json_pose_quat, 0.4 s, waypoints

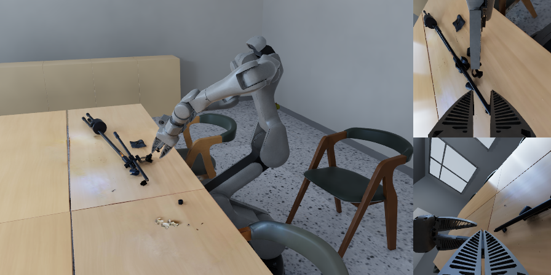R 350 14 148, 57 78 -26, 33 -50 -80, 2. L 365 89 145, 34 -49 -80, -77 33 -54, 36. Base. Camera 492 1762 831, -20 -92 -34, -98 21 0
{"right": {"position": [0.350, 0.014, 0.148], "rotation": [0.498, -0.793, 0.011, -0.351], "gripper": 0.002}, "left": {"position": [0.365, 0.089, 0.145], "rotation": [0.024, -0.484, 0.816, -0.316], "gripper": 0.036}, "base": [0.000, 0.000, 0.000]}

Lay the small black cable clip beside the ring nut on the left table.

{"right": {"position": [0.374, -0.127, 0.144], "rotation": [0.451, -0.830, 0.161, -0.287], "gripper": 0.000}, "left": {"position": [0.398, 0.105, 0.133], "rotation": [0.012, -0.646, 0.739, -0.192], "gripper": 0.067}}
